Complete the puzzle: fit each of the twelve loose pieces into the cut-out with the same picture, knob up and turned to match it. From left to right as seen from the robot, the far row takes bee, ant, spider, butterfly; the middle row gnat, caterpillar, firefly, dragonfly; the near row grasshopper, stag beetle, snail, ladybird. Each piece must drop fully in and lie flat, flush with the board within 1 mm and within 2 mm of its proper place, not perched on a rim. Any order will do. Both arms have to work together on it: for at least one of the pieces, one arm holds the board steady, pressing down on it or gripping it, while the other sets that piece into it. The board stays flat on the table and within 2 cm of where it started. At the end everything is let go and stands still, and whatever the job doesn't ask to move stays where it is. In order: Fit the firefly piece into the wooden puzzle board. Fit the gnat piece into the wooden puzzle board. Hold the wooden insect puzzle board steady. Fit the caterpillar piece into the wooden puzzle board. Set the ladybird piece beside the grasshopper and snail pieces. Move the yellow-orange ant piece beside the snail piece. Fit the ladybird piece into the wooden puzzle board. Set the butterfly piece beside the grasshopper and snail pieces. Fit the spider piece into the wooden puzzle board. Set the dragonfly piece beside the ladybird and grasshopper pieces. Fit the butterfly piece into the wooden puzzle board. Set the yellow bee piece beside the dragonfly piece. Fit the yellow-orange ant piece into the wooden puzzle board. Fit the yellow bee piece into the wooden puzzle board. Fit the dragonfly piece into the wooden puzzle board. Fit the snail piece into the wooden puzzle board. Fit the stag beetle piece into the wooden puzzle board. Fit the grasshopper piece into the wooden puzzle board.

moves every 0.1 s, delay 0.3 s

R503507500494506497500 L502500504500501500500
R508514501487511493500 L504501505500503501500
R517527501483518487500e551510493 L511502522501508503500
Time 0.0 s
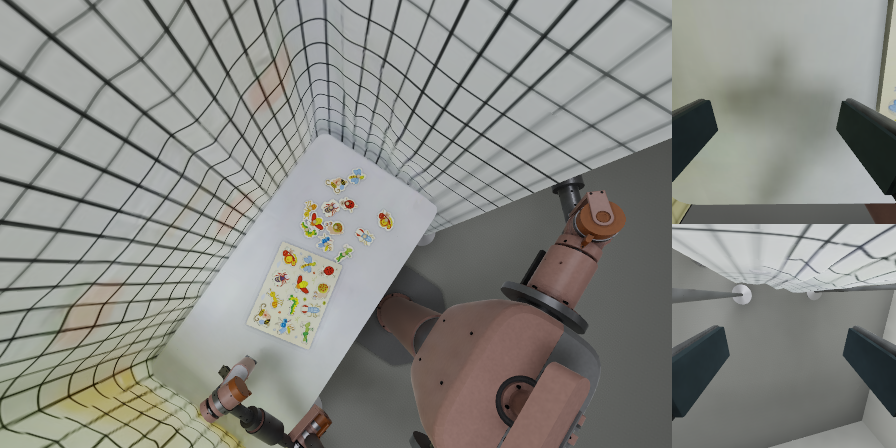C582 R596724333478597506422479559078e634723362 L431783175500600500555500583078e477762135

R523538501481524482500e565508490 L518503537502512504500
R534549501483529476500 L526503554504517505500
R541553499486531473500 L530504564505520505500
R549558495490532471500 L532504568506522505500
R555560492494532469500e563490478 L532504569506522505500e500495515
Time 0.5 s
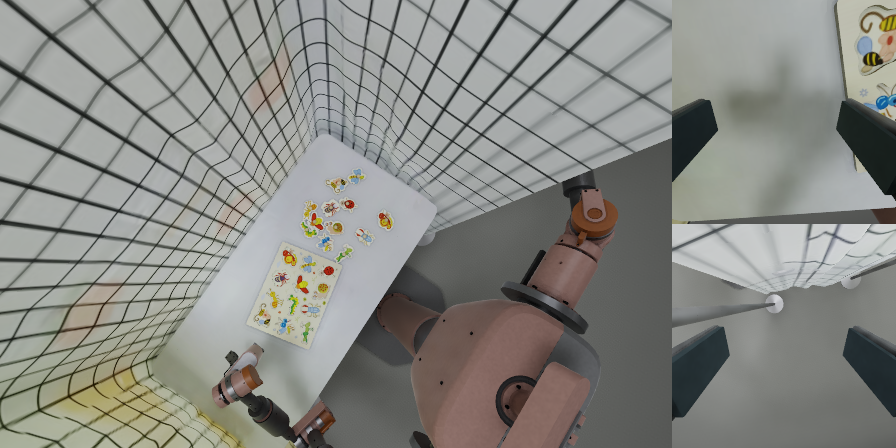C582 R602736334495599485444509582078e652726358 L435783188495600504566500575078e479763139

R563562488499531467500e559482479 L533504569507522505500e495492514
R567562486502531467500 L532505569507522505500
R570559483506528468500 L532505568507521503500
R572557480510525469500 L533505569507521502500
R574555475513521472500 L532505569508521502500e488481521
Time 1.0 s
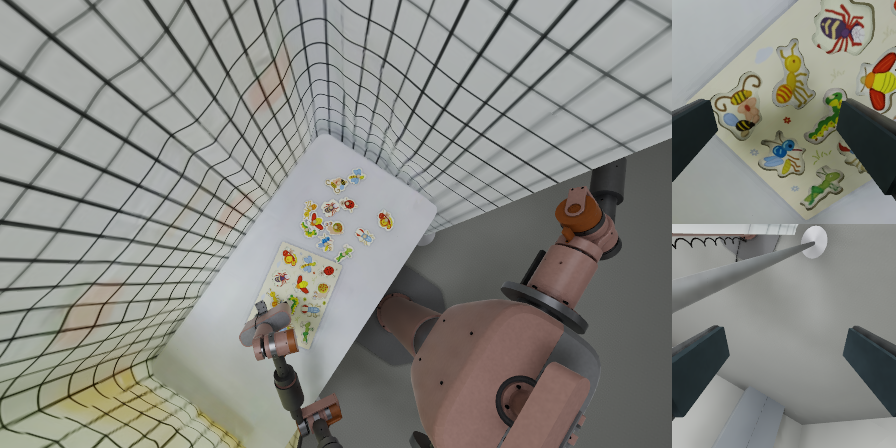C582 R631769331533588466521529594078e683724347 L453785229490597522591500541078e480760150

R574553472514517474500 L532505569508521502500e484477521
R572548469515513479500 L532505568507522501500
R572545466516510482500 L531506568507521500500
R568539465515507486500 L531504565508520499500e497471532
R563535463514505489500 L530504561507519498500e496466533
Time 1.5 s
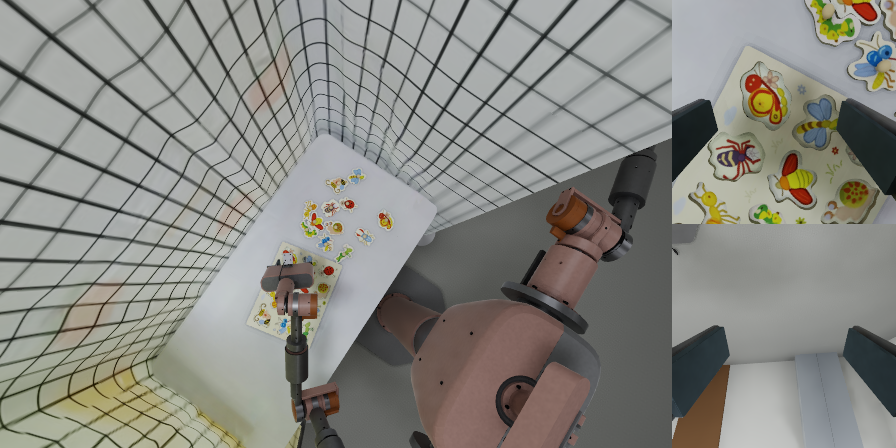C582 R662796322556577469559489580078e698715340 L467786264498592539600500506078e479752162

R555528463513501493500 L519507544504513499500
R548524464511498496500 L513509529502508499500
R538518466508497498500 L508510514501504499500
R530513469506496499500 L503513502
R520507476504497500500 L500511497
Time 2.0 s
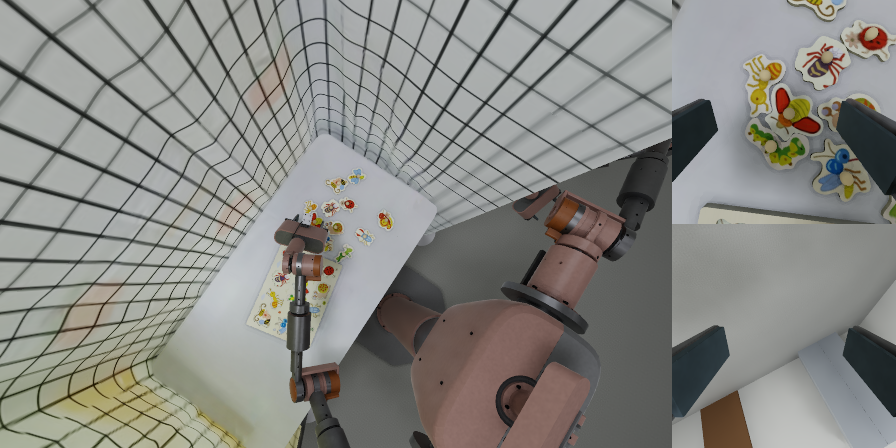C582 R693816307567573485563455563078e706712334 L481787295513586549596500473078e479739177

R512503483502498500500 L500508496e493498497
R507500491 L500506496e493497497
R504499496 L499505496
R503498498 L500504497
R503498498 L500503497
